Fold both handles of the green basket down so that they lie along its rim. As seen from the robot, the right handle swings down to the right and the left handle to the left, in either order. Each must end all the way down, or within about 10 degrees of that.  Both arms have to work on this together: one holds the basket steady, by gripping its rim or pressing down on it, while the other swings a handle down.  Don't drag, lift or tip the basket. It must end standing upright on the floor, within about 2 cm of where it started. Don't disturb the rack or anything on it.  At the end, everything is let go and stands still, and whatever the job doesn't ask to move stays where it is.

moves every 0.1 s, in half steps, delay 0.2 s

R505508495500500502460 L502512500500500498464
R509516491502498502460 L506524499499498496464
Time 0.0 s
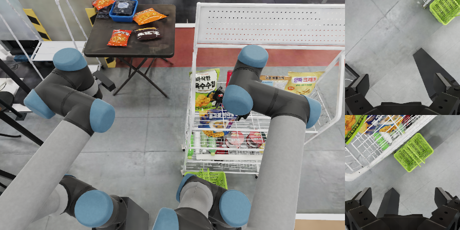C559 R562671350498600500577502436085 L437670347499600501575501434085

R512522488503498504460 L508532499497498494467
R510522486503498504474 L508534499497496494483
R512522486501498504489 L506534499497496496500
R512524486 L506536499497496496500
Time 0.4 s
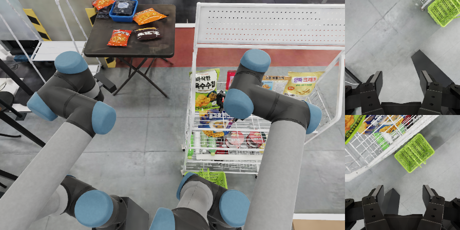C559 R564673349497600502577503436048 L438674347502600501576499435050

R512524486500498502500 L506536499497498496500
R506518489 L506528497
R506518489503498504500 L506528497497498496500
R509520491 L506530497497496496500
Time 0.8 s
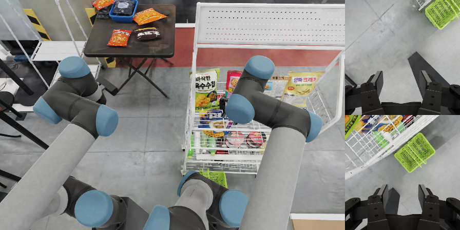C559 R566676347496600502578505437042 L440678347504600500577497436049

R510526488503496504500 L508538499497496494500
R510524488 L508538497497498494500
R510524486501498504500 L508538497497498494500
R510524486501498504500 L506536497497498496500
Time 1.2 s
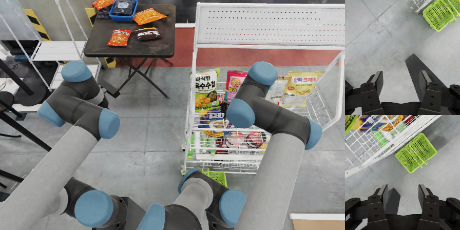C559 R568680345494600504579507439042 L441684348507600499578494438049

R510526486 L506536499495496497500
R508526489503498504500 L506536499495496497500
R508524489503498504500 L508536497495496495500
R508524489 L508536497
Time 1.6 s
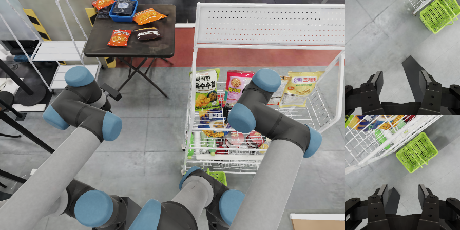C559 R570684343492600504579509440042 L443690348510599498578491439049

R508524489501498504500 L508536497497498496500
R509526491501498504500 L506536499497496496500
R509526491501496504500 L508536499497496494500
R508526489503496504500 L508538497497496494500
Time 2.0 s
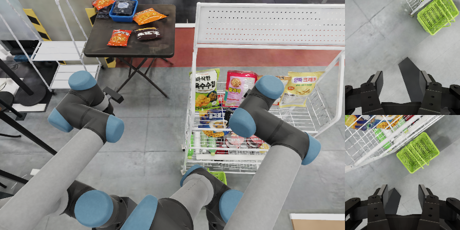C559 R572688341490599506580511441042 L444695348513599497579488440049

R508524489 L508538497497498496500
R508524489 L506536497495498497500
R509524491501498504500 L508536499495498497500
R509526491 L508536497495496495500
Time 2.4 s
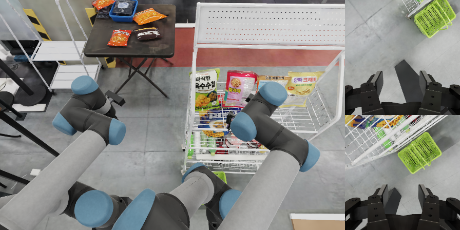C559 R574692340488599507581514442042 L446701348516599496580485441049

R509526491 L508536497497496496500
R507526491500498502500 L508536497497498496500
R507526491503498504500 L508536499497498496500
R507526491 L508536497495498495500
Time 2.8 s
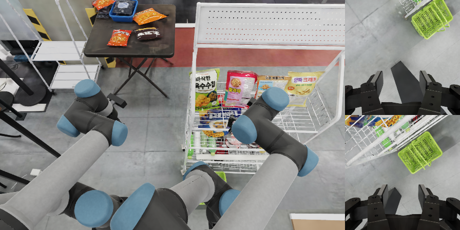C559 R576696339487599507581515443042 L448707348519598495580482443049

R509526491503498504500 L508536497495496495500
R509524491 L508536497495498497500
R507524491501496504500 L508536499497498496500
R505526491 L508536497497498496500
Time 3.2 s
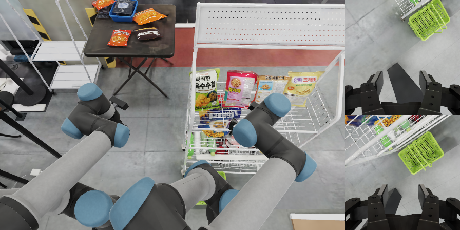C559 R578700337485598509581517445042 L450713349522597494580479444049

R505526491501496504500 L510536497497496496500
R507526493 L508536497495496497500
R507526493503498504500 L508536497495498497500
R507528493 L508536497495498497500
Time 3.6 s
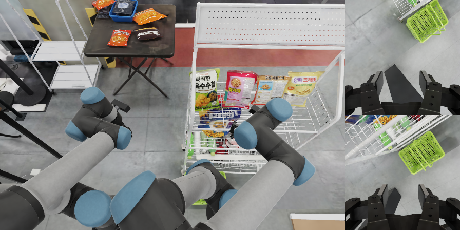C559 R579704336483598509582519446042 L451718349524597494581476446049

R507528491503498504500 L510536497497498496500
R507526493 L510534497497496496500
R505526493501496504500 L510534497497498496500
R505526493 L510534497495498497500
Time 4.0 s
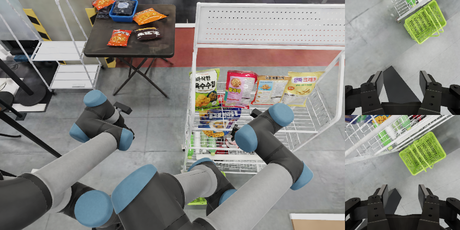C559 R581708335482598510583521447042 L453724350527596493581474447049

R505526493501498504500 L510536497495498497500
R505526493501498504500 L510536497495498497500
R505528493 L510536497497498496500
R505528493501498504500 L510534497497498496500
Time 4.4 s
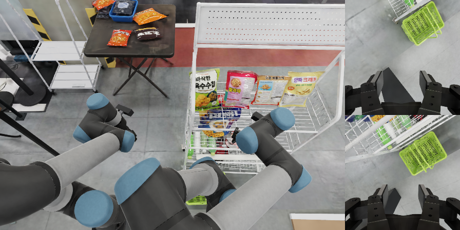C559 R582712334480598510583522449042 L455730350529595492581471449049

R505528493503498504500 L510534497497496496500
R503526493 L510534497495498497500
R503526493500498502500 L509536495495498497500
R503526495500498502500 L509536495495498497500
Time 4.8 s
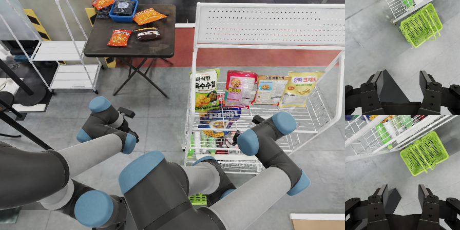C559 R584716333479597511583524450042 L457735350532594491581468451049

R505528495501496504500 L510534497497496496500
R503528495 L510534497497498496500
R503528493501498504500 L510534497495498497500
R503528493 L509536495495498497500
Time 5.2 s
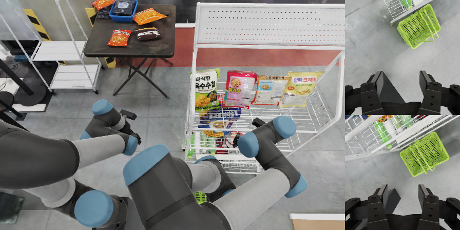C559 R585720332478597512584525452042 L459741351534594491581466452049

R503528493503498504500 L510534497495498497500
R503526495 L510534497497498496500
R503526495503496504500 L510532497497498496500
R503528495 L510534497497498496500
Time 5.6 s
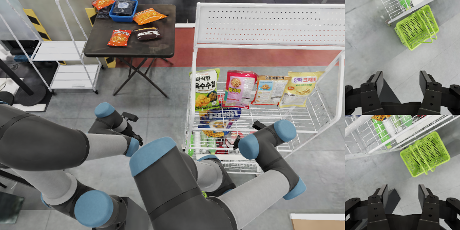C559 R586724332477596512584526453042 L460746351536593490581463454049

R501528496 L512534496495498497500
R501528496501498504500 L512534496
R501526496 L512532496497498496500
R501528494 L510532497497498496500
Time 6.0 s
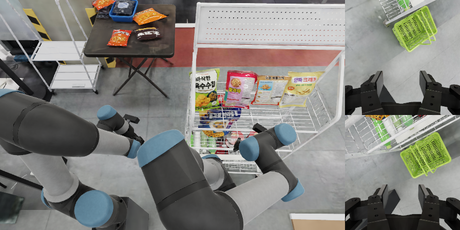C559 R588729331475596513585528455042 L463753351539592489580461455049

R501526496500498502500 L510534497497496496500
R501528496 L510532497495496497500
R501526496501496504500 L512532498
R501528494 L512532496495498497500
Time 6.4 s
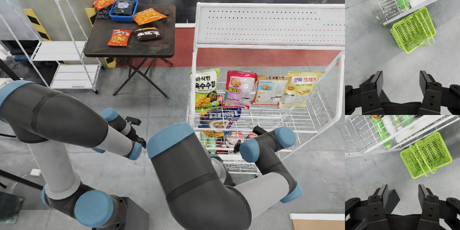C559 R589733331474596513585529456042 L465758352541591489580459457049

R501528496503496504500 L510534497
R501528496 L510532497497498496500
R501526496 L510532499
R501526496500498502500 L512532498497498496500
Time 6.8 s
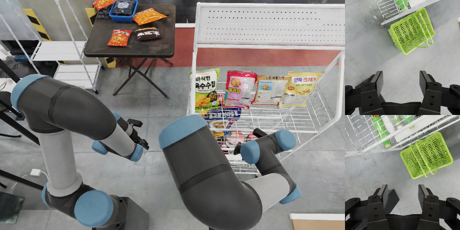C559 R590737330473595514585531458042 L467764352543590488580456459049

R499528496 L512532498497498496500
R499528496501498504500 L512532498495496497500
R499528496 L512532498
R499526496503498504500 L512532498498498498500
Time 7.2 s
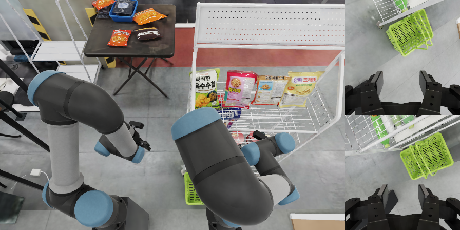C559 R591742330472595514586531459042 L469769352545589488579454460049

R500526498 L512532498497498496500
R500526498503496504500 L512532498
R500528498 L512532498497498496500
R499528496 L512532496497498496500
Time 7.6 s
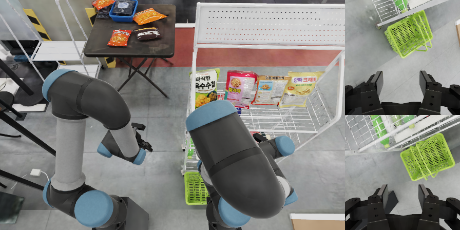C559 R592746330471594515586533461042 L471775352546588487579452462049

R499528496500498502500 L512532496
R499526496 L512532496498496498500
R497526496500496502500 L512532498498496498500
R498526498 L512532498
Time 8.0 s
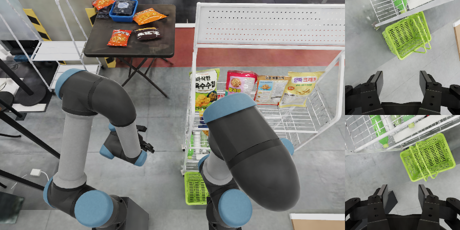C559 R593751329470594515586534462042 L473781352548587487579451463049

R498528498503498504500 L512532498497498496500
R498528498 L512532496
R497528496503498504500 L512532496495498497500
R497526496 L512532496
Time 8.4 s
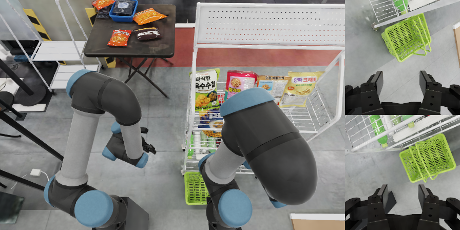C559 R594755329469594516586535464042 L475786353550586488579449465049

R497526496500496502500 L512532496498498498500
R498526498 L512532496498498498500
R498526498500496502500 L510532497497496496500
R498526498 L512532496
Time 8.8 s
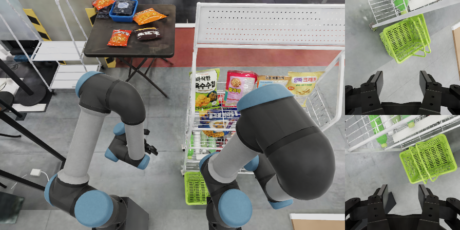C559 R594760329468593516587536465042 L477792353551585487578448467049

R498526498503498504500 L511532494
R498528498 L512532496498498498500
R498528498502498502500 L512532496
R498526498500496502500 L512532496498496498500
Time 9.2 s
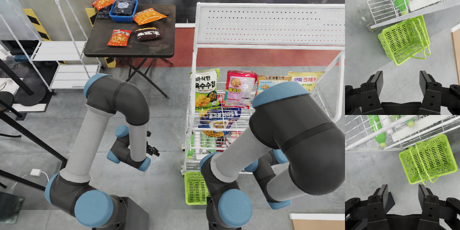C559 R595764329467593516587537467042 L480797353553584488578446468049

R498526498 L512532496
R498526498 L510532497498496498500
R498526498502498502500 L512532496
R498526498 L511532494497498496500
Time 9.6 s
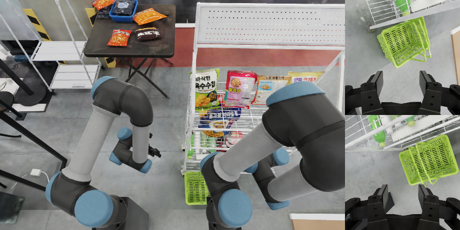C559 R595769329466593516587538468042 L482803353554583488578445470049

R498526498 L513532494
R498528498500498502500 L511532494498496498500
R498526500 L511532494
R498528500502496502500 L511532494498496498500
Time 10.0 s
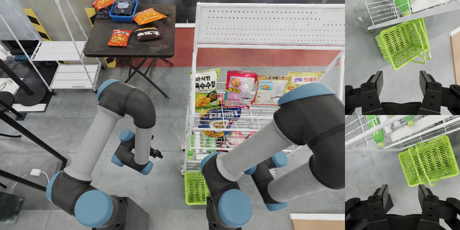C559 R595774329466592517587538470042 L484808353556582488577443471049

R498526500 L511532494
R498526498 L511532494498498498500
R498526500500498502500 L511532494498498498500
R498528500 L511532494
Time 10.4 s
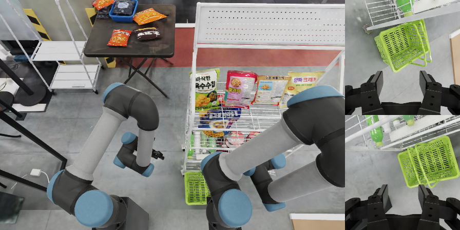C559 R596779329465592517588539472042 L486814353557581489577442473049

R498528500502496502500 L511532494498496498500
R496526499 L511532494
R496526501 L511534494498496498500
R496526501500498502500 L511532494
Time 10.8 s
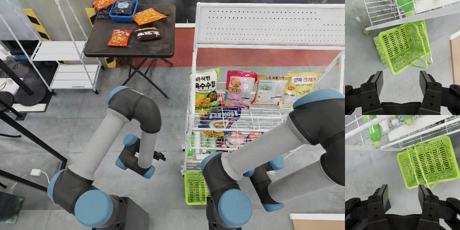C559 R596784329464592518588539473042 L489819353558581490577441475049

R498528500 L511532494498496498500
R498528500502496502500 L511530494
R496528501 L511532492
R496526501 L511532492500498500500
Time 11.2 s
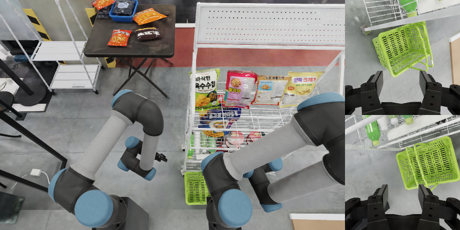C559 R596788330464591518588540475042 L491824353559580490577441476049

R496526501502498502500 L511534492500496500500
R496528501 L511532492
R496528501 L511532492498496498500
R496528501502498502500 L511532492
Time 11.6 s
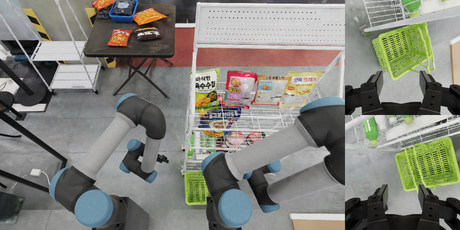C559 R596793330463591518588540477042 L493830352560580492577440478049

R496526501 L511534494
R496526501 L511532492500498500500
R496528501500498500500 L511532492500496500500
R494528501502496502500 L511532492
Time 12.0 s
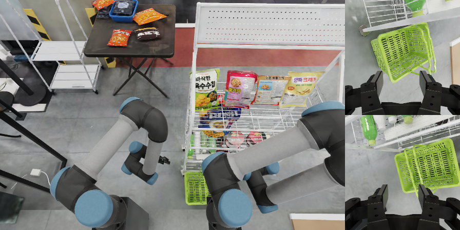C559 R596798330463591519589541478042 L495835352561579493577439480049

R494528501 L511532492500496500500
R494528501 L511532492
R496528501502498500500 L511532490500496500500
R494528499 L511532492
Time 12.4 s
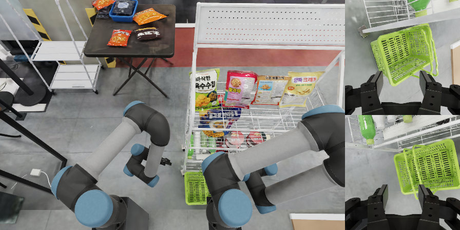C559 R596804330462590519589541480042 L498841351561579495577439481049

R494528501 L511532492498496500500
R494528501500498502500 L511532492498496500500
R494528501 L511532490500494500500
R494528501502496502500 L509532491
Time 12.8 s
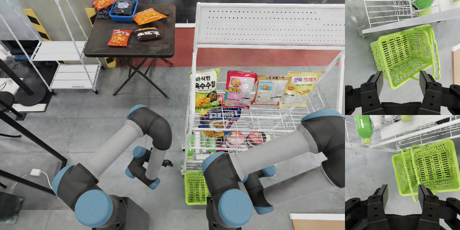C559 R596809330462590520589541481042 L500847351562579496577439483049

R492528501 L509534491
R492528501 L511532490500496500500
R492528499502498500500 L511532490
R494530501 L511532490500494500500
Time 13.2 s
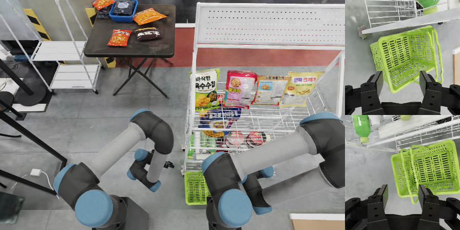C559 R596814331462590520589542483042 L503852350562578498577438484049

R494530501502496502500 L509534493
R494528501 L511532490500496502500
R492528501502498502500 L511532490
R492528501502498500500 L510532488500496502500
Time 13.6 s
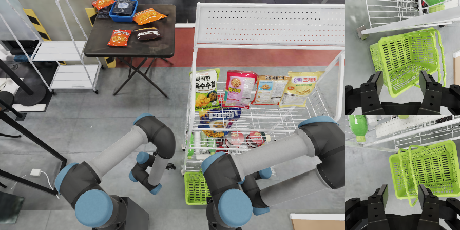C559 R595819331462590520590542485042 L505858349562578500577438486049

R492530501 L508532489500496500500
R492528499502498500500 L508532489500494500500
R492530499 L508532489500496502500
R492528499504498501500 L510532488500496502500
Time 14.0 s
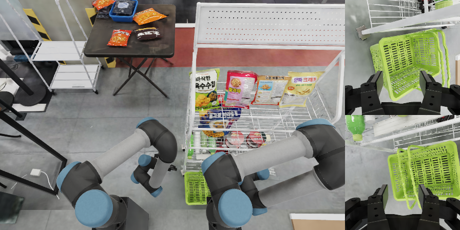C559 R595825331462590521590541487042 L507863348562578503578438487049

R492530501 L510532488502496502500
R492528501502496502500 L511532490
R492530501 L508532489502494502500
R492528499502496500500 L508532489
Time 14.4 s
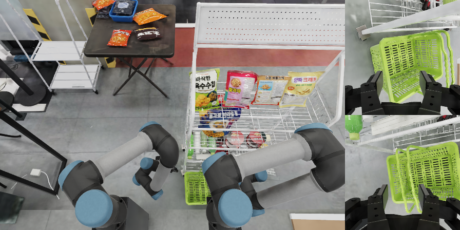C559 R594830331461590522590542488042 L510868347562578505578439489049

R490530500 L508532487500494502500
R490530500 L510532488500496502500
R490530500502498500500 L510532486502494502500
R490530500 L508532489
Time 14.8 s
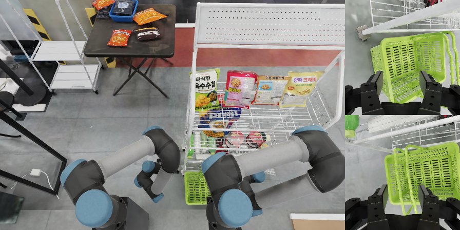C559 R593835331462590523591541490042 L512874345561579508579439490049

R490530500504498499500 L508530489502496502500
R492530501 L508530489500496502500
R490530500502498502500 L508532487503494504500
R490530500502498502500 L508532487503494504500
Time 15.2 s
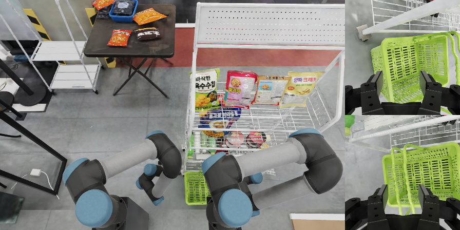C559 R593840332462590523591541492042 L514878344561579511579440491049

R488530500502496500500 L508532487503494504500
R490530500 L508530487
R490530500502498500500 L508530485502494502500
R490530500 L508530485502494502500
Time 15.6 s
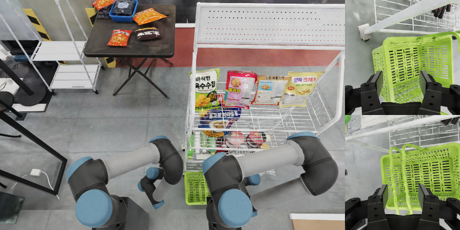C559 R592846332462589524591541493042 L516884342559579514580441493049

R490530500504498499500 L508532485503494504500
R490530500 L508532489503496504500
R490530500 L508532487503496504500
R488530500502498502500 L508530485502494502500
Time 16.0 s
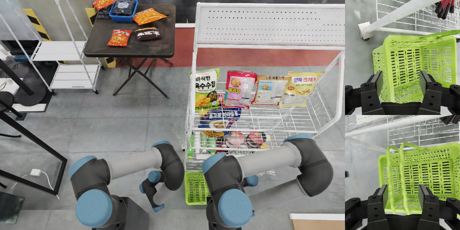C559 R590852332462589525592540495042 L519889340558579518581442495049

R488530498 L508530483503494504500
R488530498504498499500 L506532485503494504500
R488530498 L506532485505494503500
R488530500504498499500 L506532485505494503500
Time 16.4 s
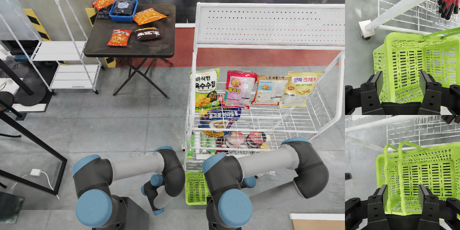C559 R589858332462589526592540497042 L521894338556580522582443497049

R488530500 L508530483505494503500
R490530500502496500500 L506528485503494504500
R490520498 L502520490
R490516498 L501520492501496504500
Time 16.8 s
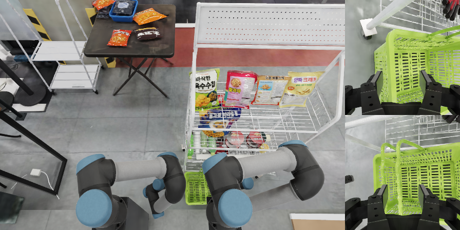C559 R588863332463589527592539499042 L524899336555580526583444498049

R490516498502500502500 L500520490
R490520500 L502520488503496504500
R490518500502498500500 L500518490
R490516500 L500518490503496504500
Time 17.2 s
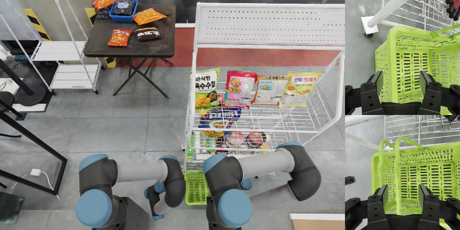C559 R587867332463589528592539500042 L525903334553580528583445500049

R490516498 L500518490
R491514497 L500516490503496504500
R491514497502500500500 L499514492
R491512497 L497514492
